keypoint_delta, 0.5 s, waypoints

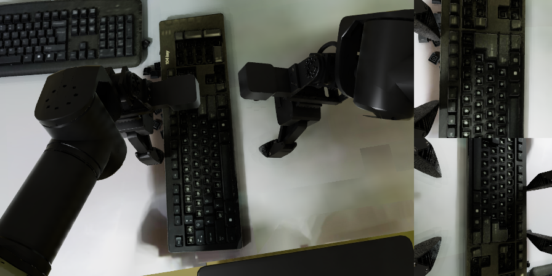R 39 841 248, -44 90 -4, -7 1 100, 92. L -145 861 245, 20 98 2, 7 1 -100, 92. Camera 865, -6 96 26, 100 7 0

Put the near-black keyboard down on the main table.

R583461496498501500498500500 L543498498507501504494501502
